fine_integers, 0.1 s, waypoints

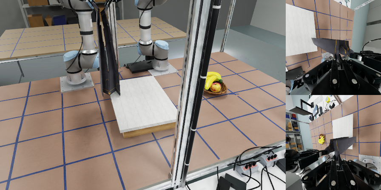R 360 -206 650, 3 56 -83, -8 -83 -56, 12. L 369 -130 636, -3 -56 -83, -3 -83 56, 11. Camera 1498 -334 815, -78 28 -55, 34 94 0
36018,-20561,64974,-25469,1080,-66,1166,36890,-12964,63644,25464,-429,-231,1068

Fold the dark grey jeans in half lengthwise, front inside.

36139,-20778,65028,-25425,1053,-44,27,36822,-13370,63779,25483,-363,-270,0
